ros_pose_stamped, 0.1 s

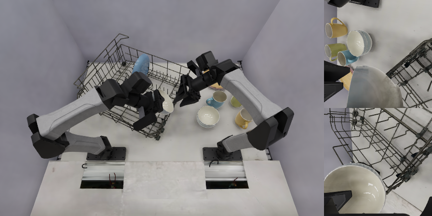R 165 -63 263, -7 75 -66, 4 -65 -75, 44. L 171 33 262, 10 -62 -78, -18 76 -62, 61. Camera -191 10 855, 49 0 -87, 0 -100 0
right_pose: {position: {x: 0.1653, y: -0.0627, z: 0.2630}, orientation: {x: -0.909, y: -0.033, z: 0.021, w: 0.414}}
right_gripper: {position: 0.0439}
left_pose: {position: {x: 0.1712, y: 0.0334, z: 0.2618}, orientation: {x: -0.105, y: 0.938, z: -0.331, w: 0.018}}
left_gripper: {position: 0.0612}

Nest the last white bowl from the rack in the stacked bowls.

right_pose: {position: {x: 0.1727, y: -0.0479, z: 0.2477}, orientation: {x: -0.912, y: -0.024, z: 0.011, w: 0.410}}
right_gripper: {position: 0.0436}
left_pose: {position: {x: 0.1713, y: 0.0335, z: 0.2647}, orientation: {x: -0.104, y: 0.936, z: -0.334, w: 0.020}}
left_gripper: {position: 0.0421}
